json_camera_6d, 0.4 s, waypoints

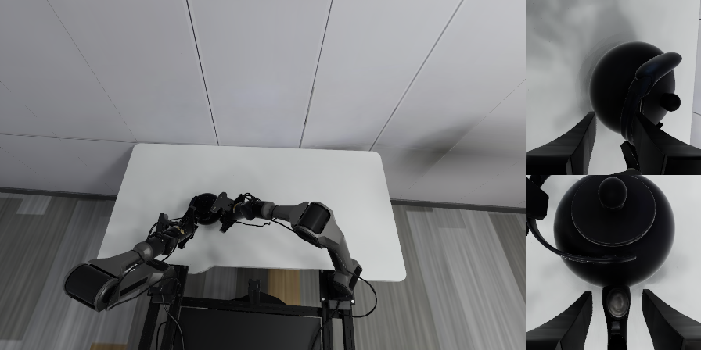R -154 158 1092, -52 21 82, 41 -78 47, 48. L -258 180 1047, 23 -13 96, 32 -93 -20, 35. Camera 1092, 2 -50 -87
{"right": {"position": [-0.154, 0.158, 1.092], "rotation": [-0.744, -0.586, -0.322, 0.414, -0.782, 0.466], "gripper": 0.048}, "left": {"position": [-0.258, 0.180, 1.047], "rotation": [-0.920, -0.352, 0.175, 0.316, -0.927, -0.202], "gripper": 0.035}}

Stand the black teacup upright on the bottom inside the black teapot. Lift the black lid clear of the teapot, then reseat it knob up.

{"right": {"position": [-0.105, 0.164, 1.068], "rotation": [-0.772, -0.581, -0.257, 0.427, -0.774, 0.468], "gripper": 0.050}, "left": {"position": [-0.255, 0.152, 1.015], "rotation": [-0.916, -0.363, 0.173, 0.377, -0.924, 0.060], "gripper": 0.037}}
